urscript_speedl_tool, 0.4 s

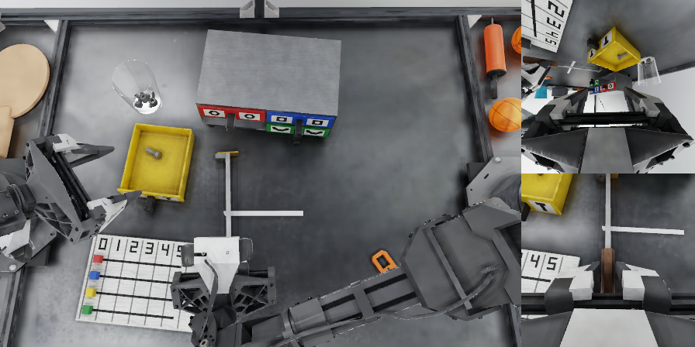R -59 654 54, -2 78 63, 100 -2 5, 17. L -222 557 168, 61 66 44, -58 -1 81, 80. Camera 688, -1 96 29, 100 1 0

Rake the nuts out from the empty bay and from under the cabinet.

speedl(in_tool([-0.081, 0.019, -0.062, 0.10, 0.00, -0.13]), a=5) # right
rq_move(255) # right
speedl(in_tool([0.000, 0.000, 0.000, 0.00, 0.00, 0.00]), a=5) # left
rq_move(3) # left
